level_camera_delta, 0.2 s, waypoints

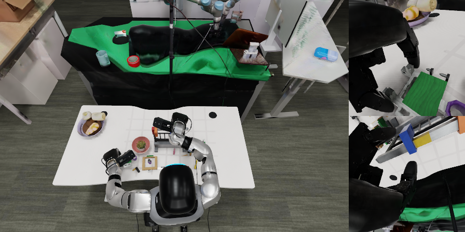R -15 888 540, -26 97 0, 1 0 100, 51, tips -10 56 129, -3 118 127, -44 50 62. L -336 1098 433, 24 97 5, 25 -1 -97, 67, tips -18 -46 127, -20 -126 126, -52 -47 58. Camera 1138, -1 82 57, 100 1 0

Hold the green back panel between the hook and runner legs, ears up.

R499500500500500500507t500501500i500498500 L500469502502500500456i500500500
